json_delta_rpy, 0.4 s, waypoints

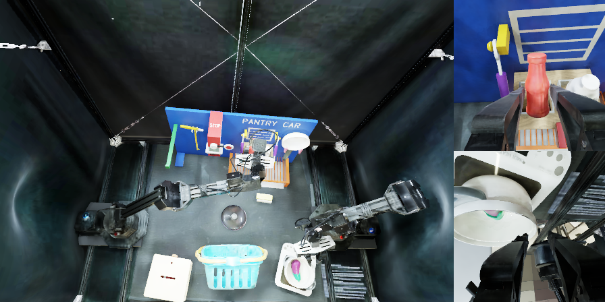R -157 -329 120, -48 -16 -86, 21 -98 6, 21. L 274 -85 252, 86 -5 -51, -7 -100 -2, 28. Camera -231 66 1244, 45 -4 -89, 1 -100 5

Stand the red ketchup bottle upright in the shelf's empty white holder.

{"right": {"position": {"x": -0.1, "y": 0.0, "z": -0.1}, "grip": 0.36}, "left": {"position": {"x": 2.3, "y": 1.3, "z": 0.5}, "rotation": {"roll": -0.2, "pitch": 0.1, "yaw": 0.4}, "grip": 0.00}}
